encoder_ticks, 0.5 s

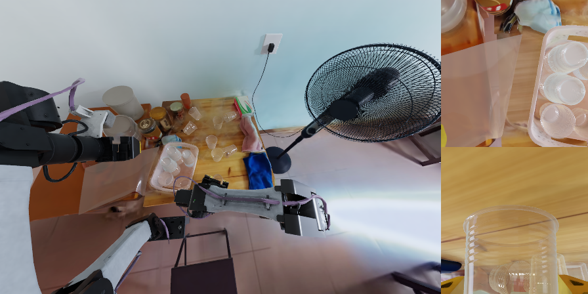R joints 79 131 99 -68 38 -75, 176 60 52, 57 -25 -78, 38 92 -2, 53. L joints 18 68 84 -80 9 17, 239 363 288, 46 -1 -89, -1 -100 1, 93. Camera 46 73 638, 46 -6 -89, -6 -100 3
2946,3533,3174,1272,2477,1190,53,2258,2821,3001,1138,2150,2236,93

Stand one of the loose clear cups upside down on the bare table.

2944,3550,3159,1317,2475,1195,48,2258,2821,3001,1138,2150,2236,94
